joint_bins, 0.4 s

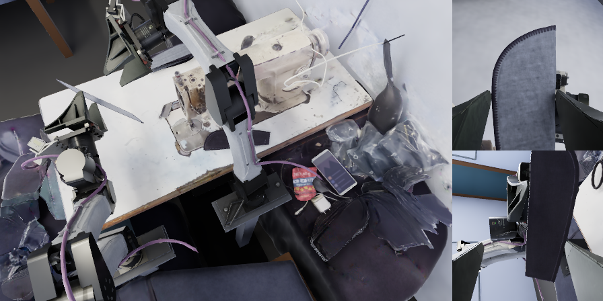R joints 8 111 117 -76 -76 0, 330 25 328, -6 97 -24, 36 -20 -91, 86. L joints -7 61 14 59 -2 -95, 334 122 267, 97 -7 22, -21 11 97, 67. Camera -203 -9 857, 40 -19 -90, -44 -90 -1

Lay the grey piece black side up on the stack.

132 122 113 154 129 150 255 118 134 132 132 117 126 177
